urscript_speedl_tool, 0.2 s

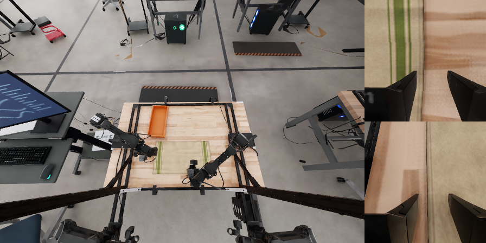R 29 996 26, -63 78 2, 0 -2 100, 35. L -275 961 152, 16 96 -23, -99 16 -1, 35. Camera 1029, -1 91 42, 100 2 0

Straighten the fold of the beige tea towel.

speedl(in_tool([-0.016, -0.010, 0.019, 0.03, 0.00, -0.03]), a=5) # right
rq_move(154) # right
speedl(in_tool([0.000, 0.000, 0.000, 0.00, 0.00, 0.00]), a=5) # left
rq_move(139) # left
